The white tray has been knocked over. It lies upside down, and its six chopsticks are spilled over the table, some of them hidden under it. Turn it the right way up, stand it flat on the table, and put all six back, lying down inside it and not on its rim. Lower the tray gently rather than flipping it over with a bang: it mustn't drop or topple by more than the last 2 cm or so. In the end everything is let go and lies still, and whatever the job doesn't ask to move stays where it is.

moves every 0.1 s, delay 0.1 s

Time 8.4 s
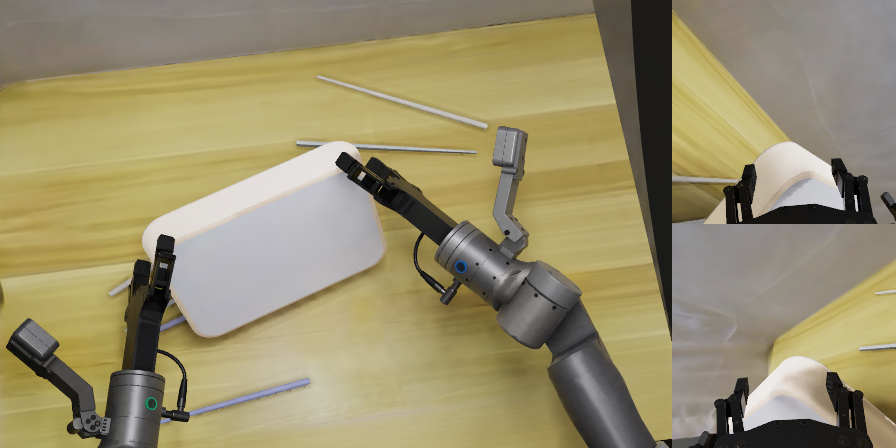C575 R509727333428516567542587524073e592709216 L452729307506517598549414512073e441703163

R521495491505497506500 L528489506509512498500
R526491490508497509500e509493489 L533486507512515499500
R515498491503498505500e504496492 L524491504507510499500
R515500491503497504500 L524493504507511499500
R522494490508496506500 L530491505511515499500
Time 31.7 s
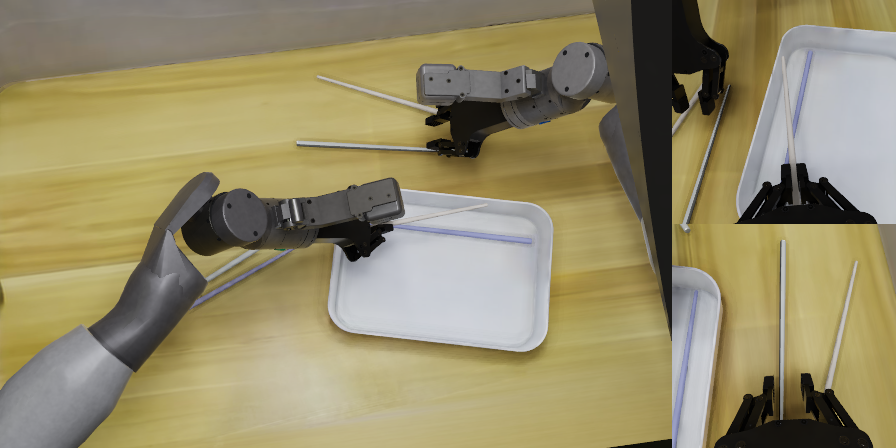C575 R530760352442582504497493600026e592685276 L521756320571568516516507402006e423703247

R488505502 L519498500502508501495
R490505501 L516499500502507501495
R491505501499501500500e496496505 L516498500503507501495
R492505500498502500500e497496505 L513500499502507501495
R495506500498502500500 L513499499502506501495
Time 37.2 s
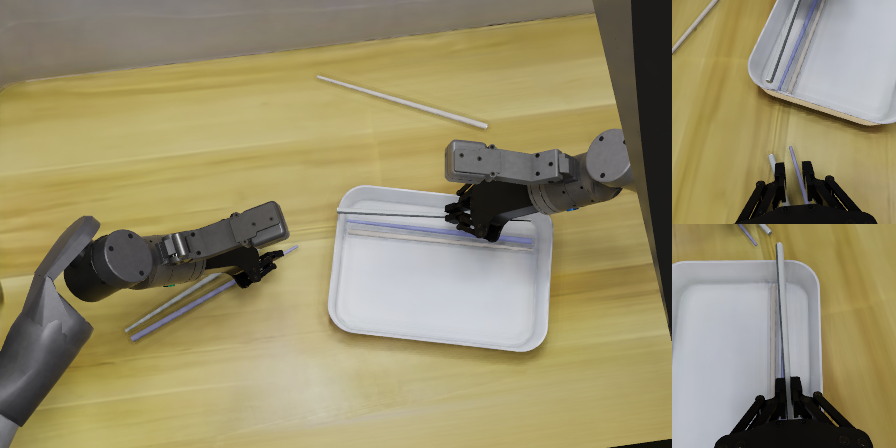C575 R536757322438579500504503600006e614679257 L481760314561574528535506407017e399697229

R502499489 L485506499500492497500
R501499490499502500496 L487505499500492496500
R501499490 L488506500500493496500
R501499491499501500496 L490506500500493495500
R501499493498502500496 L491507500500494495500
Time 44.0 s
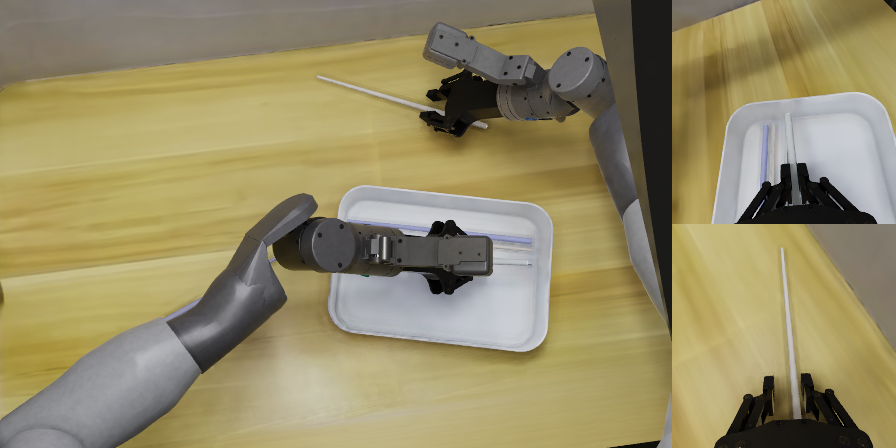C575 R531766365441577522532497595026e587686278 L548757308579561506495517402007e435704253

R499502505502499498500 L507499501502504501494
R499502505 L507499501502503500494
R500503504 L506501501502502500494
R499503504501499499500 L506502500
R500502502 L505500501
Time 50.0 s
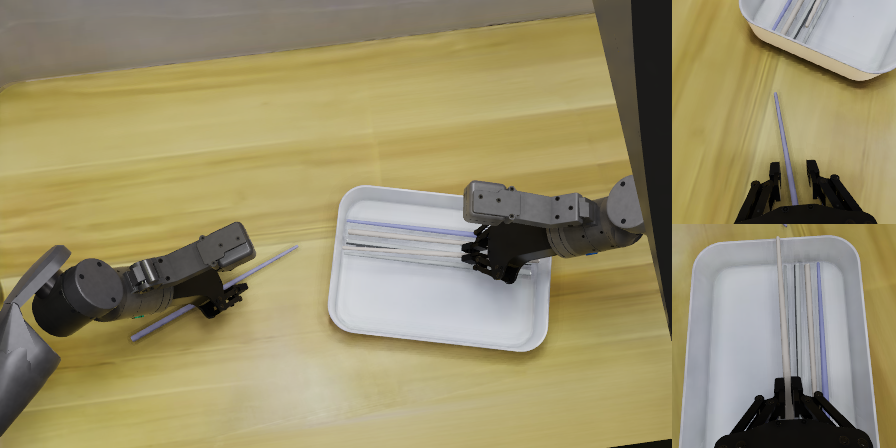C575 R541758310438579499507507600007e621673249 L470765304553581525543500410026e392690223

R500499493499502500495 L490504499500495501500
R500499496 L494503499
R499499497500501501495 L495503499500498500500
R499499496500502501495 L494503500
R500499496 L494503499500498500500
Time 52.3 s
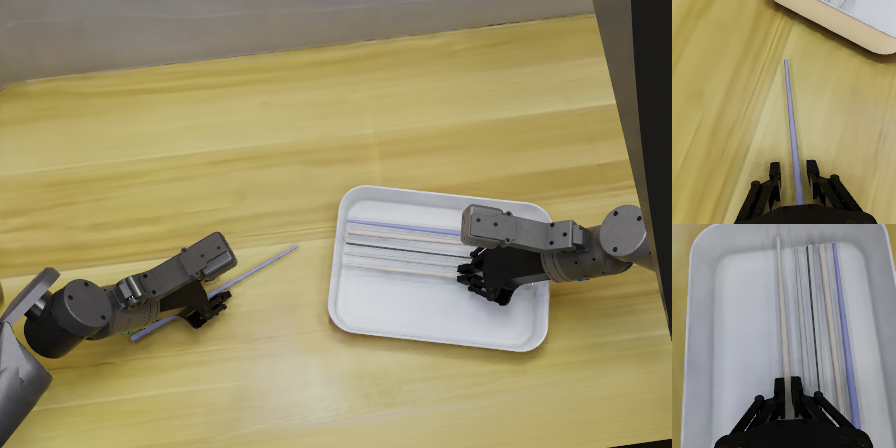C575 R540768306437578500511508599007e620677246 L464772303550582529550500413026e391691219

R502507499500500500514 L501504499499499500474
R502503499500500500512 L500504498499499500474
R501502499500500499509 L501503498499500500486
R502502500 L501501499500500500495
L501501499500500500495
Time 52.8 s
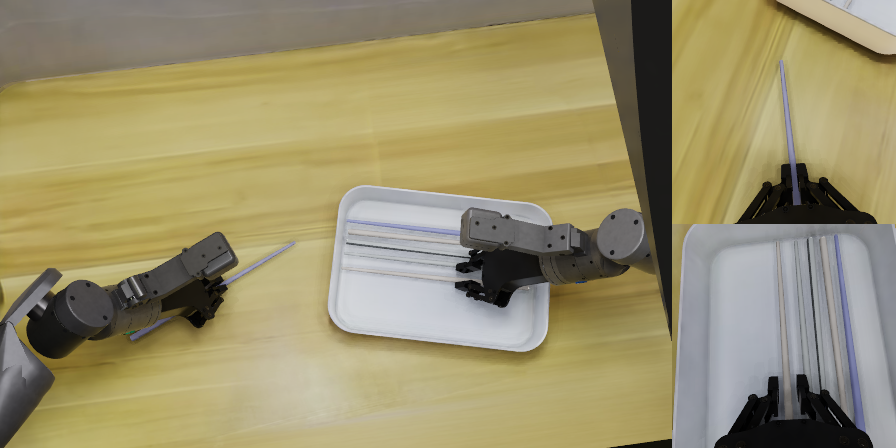C575 R541770306438578500511508599017e620678246 L464773303550581529550500414006e391691219

L501501499499500500495
hold
R503496501 L503486499
R505491502 L505471500
R504492502 L505475503
R505493505 L514478505502502499495
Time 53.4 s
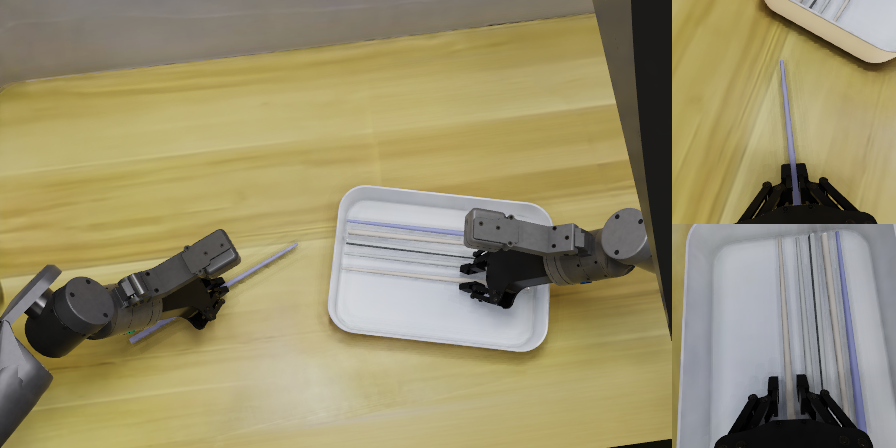C575 R542768306438579500511508599017e620677246 L466766303550582528550499414006e391691220

R507493505 L523477504
R509492507 L531472505502503499495
R511493507500501500528 L535480504502505499495
R512493507500501500528 L537487504502507499495
R513493508501500500517 L539491503501507499495
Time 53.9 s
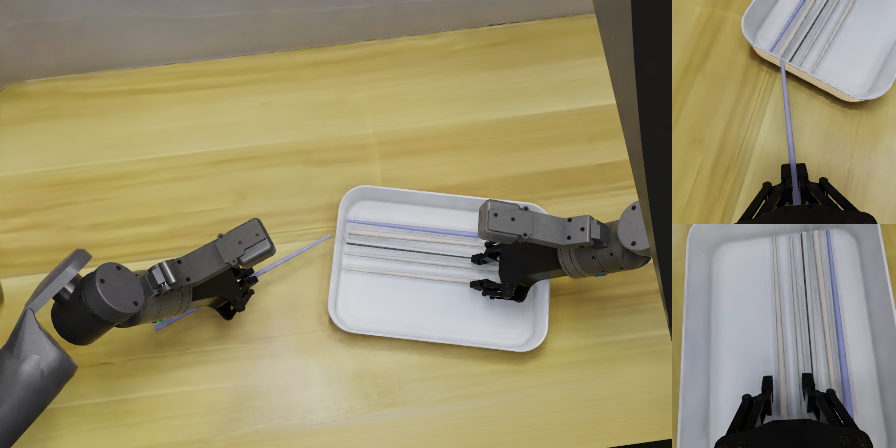C575 R547766307438578499511509599042e622675246 L480758303552582525544500410006e395693226

R508495506 L524494503501504499495
R508495506 L524495502501505499495
R510494506 L531497502501506500495
R513493508 L537496501501507499495
R513493508 L536497501501507499495
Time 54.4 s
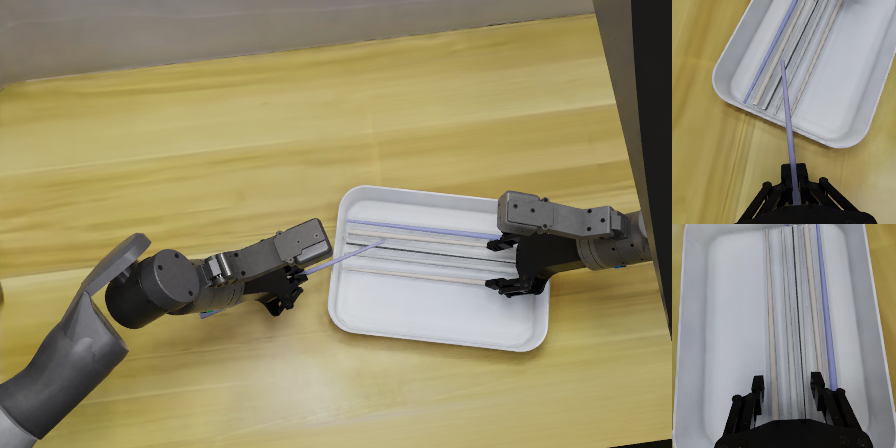C575 R551763309438578499510509599045e623673246 L495757304555581521535500406006e402697235

R514492508 L535498501502508499495
R511494507500501500500 L528498500501506499495
R511494507501503499500 L527498501501506500495
R513492508501503498500 L532498501502508500495
R514492507501503497500 L534498500502509499495
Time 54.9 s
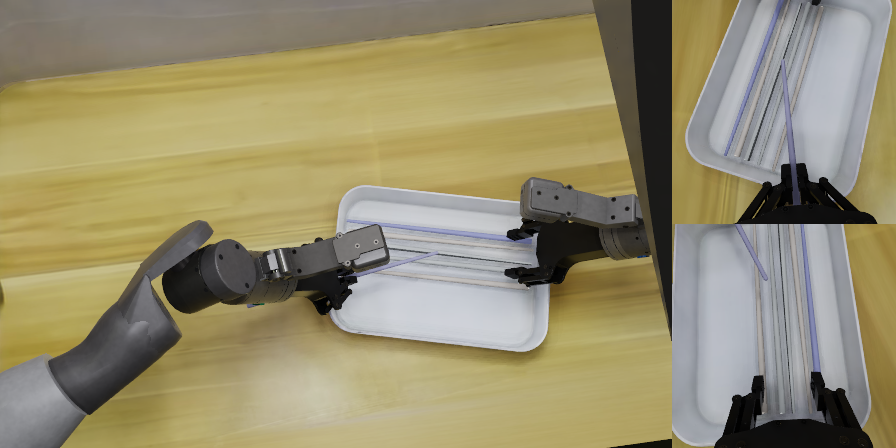C575 R558761313439579502513508599045e624670246 L511757303557581515523502403006e411699244

R512492506501503498500 L530499500501508499495
R512491506501503499500 L526499500501507500495
R512492506 L525498500502508500495
R512492506501502500500 L523498500502508500495
R513491506502503500500 L521498501501507500495
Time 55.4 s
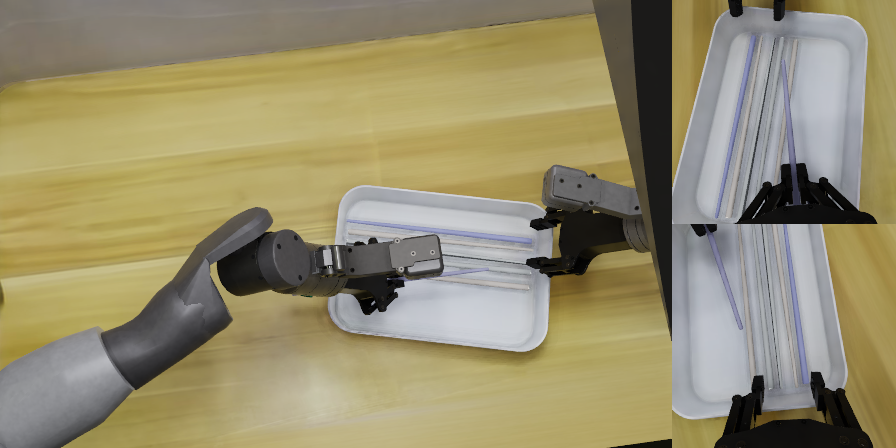C575 R564757315440580505517507598045e626666244 L524758302559580508509503400005e420698252

R515490507502502500500 L519499501501506500495
R514490505502501500500 L517499501501506500495
R515487507502502501500 L515499500501506501495
R516486507 L514498501502505501495
R517484507502501501500 L514498501502505500495
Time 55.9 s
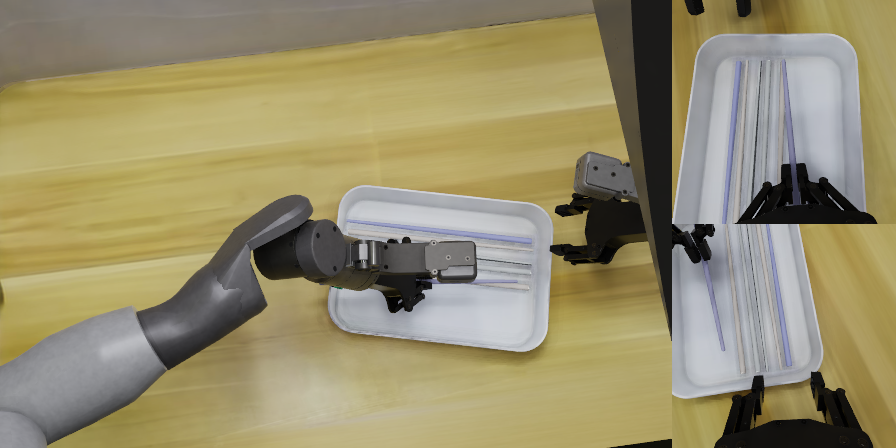C575 R571751318440579509520504598045e627662243 L533758302559581503498504400005e427697257

R516482508503502502500 L512499500501505500495
R511489505 L507498501501503500495
R509491502500500501500 L506498501501502500495
R508488503501500502500 L506499501500502500495
R509487506502501502500 L506498501500503500495
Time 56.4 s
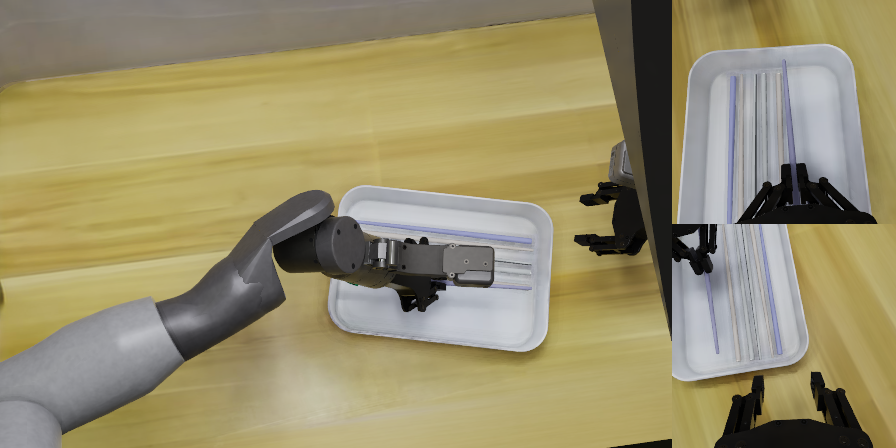C575 R576744320437577512521502598045e628658242 L536759302558581500493505400005e430696260

R506491503 L504498502
R504493502 L503498501
R503492502 L503499501
R503492502 L504499501
R503491502501500501500 L504499501
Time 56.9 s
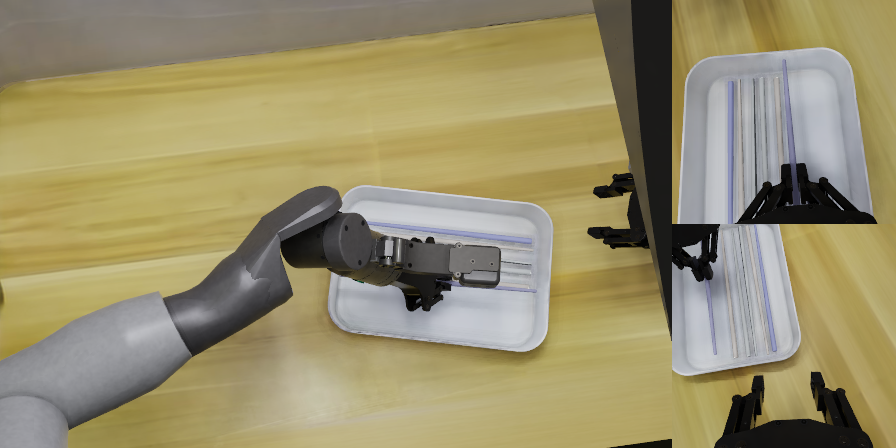C575 R579741321437576513522502598045e629656241 L538759302558581499491505400005e432695261

R502491502 L504499501501501500495
R502492502 L503499501
R501495502 L502498500
R500496502 L502498501
R500497502 L501498501
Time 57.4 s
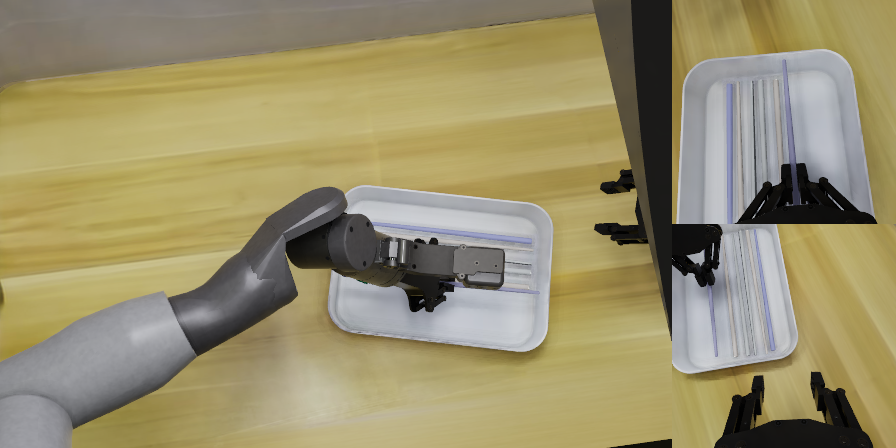C575 R579738321436576513521502598045e629655241 L538760301558582499490505401005e433695261

R500498502 L501498501
R500498501 L501498501
R500498501 L501498501
L501498501
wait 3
L500509500
L500520500
L498526498
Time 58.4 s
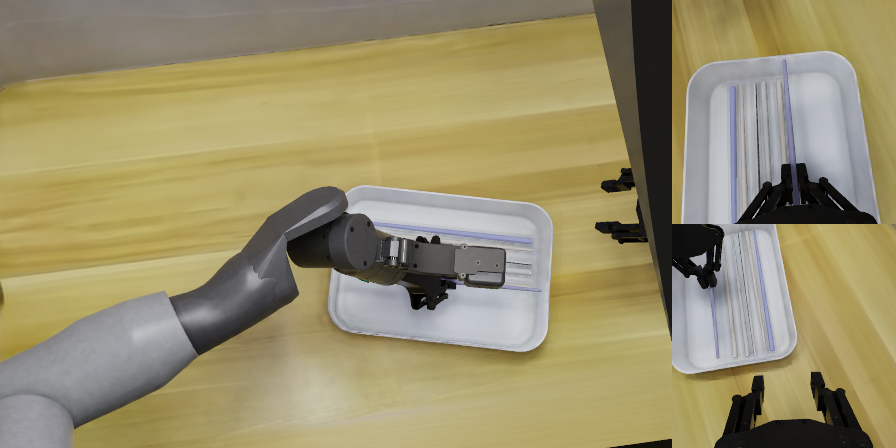C575 R579738322436576513522502598045e629654241 L539762302558581500490507401005e433696261

L499524497499501501495
L499518498
L499513499
L499508499499500500514
L499504498499500500512
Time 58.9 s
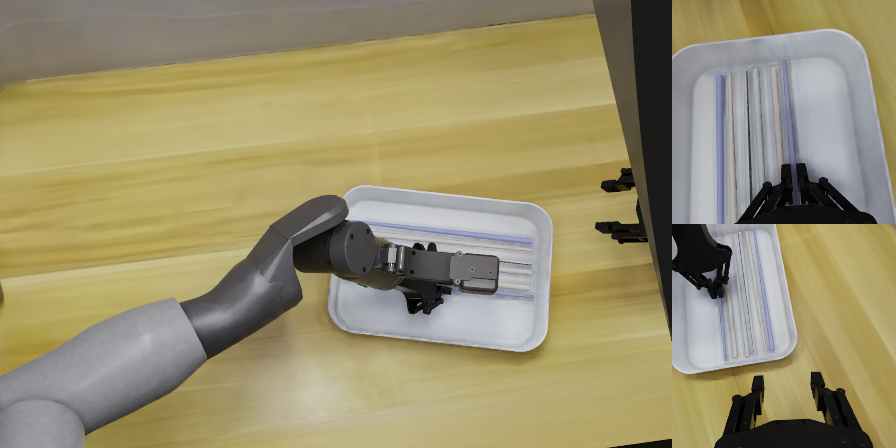C575 R579738322436576513522502598045e629654241 L539769302558581499489506401007e435697260

L499502498500499501509
L499502498
L500502498
L499502499
hold
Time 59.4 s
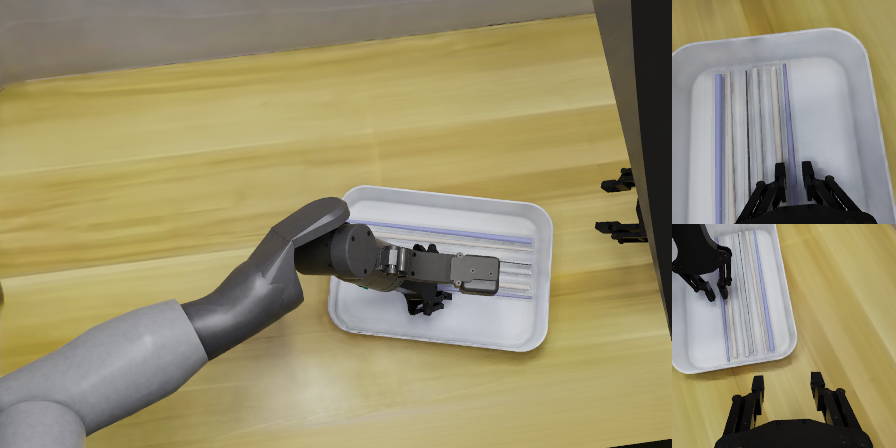C575 R579738322436576513522501598045e629654241 L539770302558582499490506401016e434697259

L491489498
L483477498
L472469500500501500500
L465467499
L460467499499501501528
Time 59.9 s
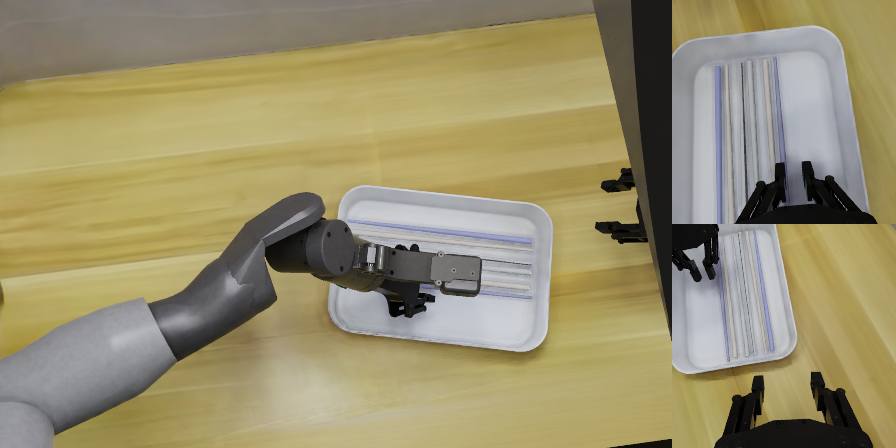C575 R579738322436576513522502598045e629654241 L528760300557582497488505401016e424694259

L461467498499502502528
L461465500501500502518
L461463499
L463460498504498499500
L464458498505497498500
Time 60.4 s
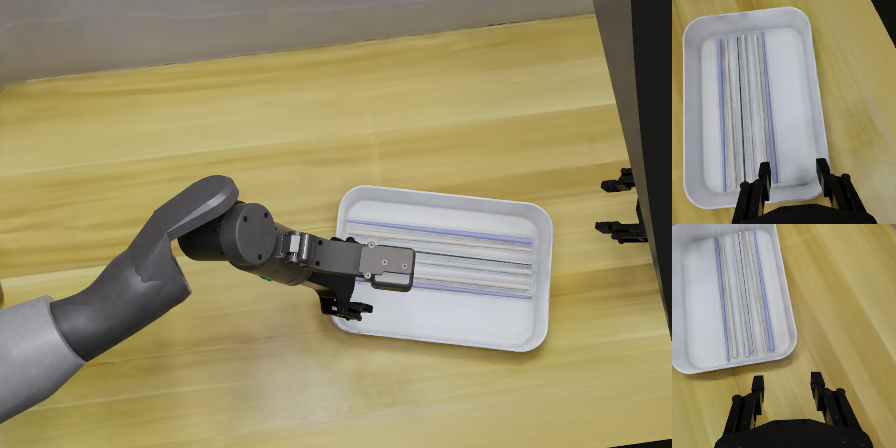C575 R579738322436576513522501598045e629654241 L508742298556583497488505401045e408686255

L479474498503498499500
L494491501
hold
hold
hold
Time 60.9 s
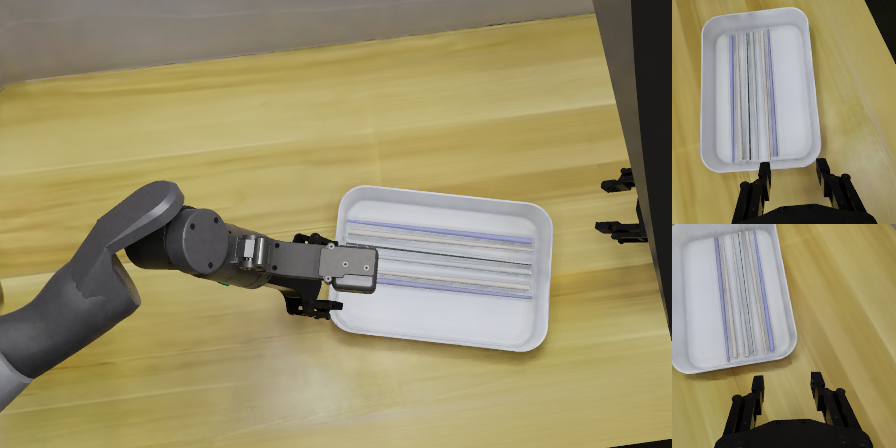C575 R579738322436576513522501598045e629654241 L503736297556583500490507401045e400682251

hold
hold
hold
hold
hold
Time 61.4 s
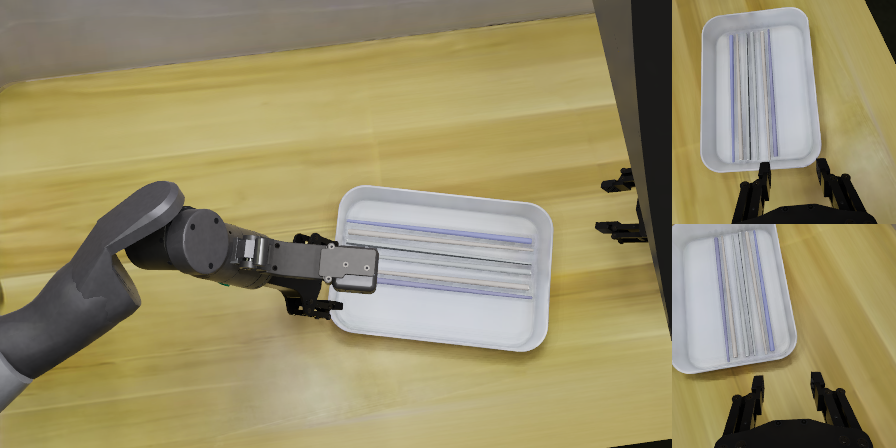C575 R579738322436576513522501598045e629654241 L503736297556583500490507401045e400682251

hold
hold
hold
hold
hold
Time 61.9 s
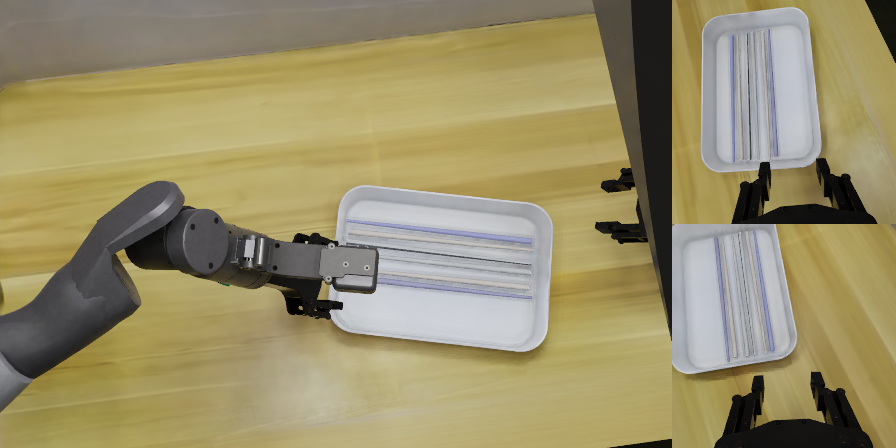C575 R579738322436576513522501598045e629654241 L503735297556583501490507401045e400682251

done
